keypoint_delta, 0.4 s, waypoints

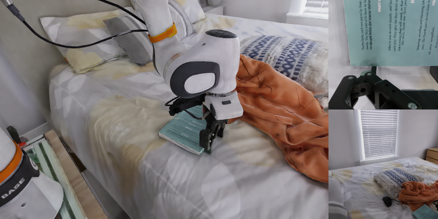R 104 487 432, -1 100 -1, 62 2 79, 78. Camera 489, -7 61 79, 99 12 0

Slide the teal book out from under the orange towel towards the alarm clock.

R437495567468498514525502481
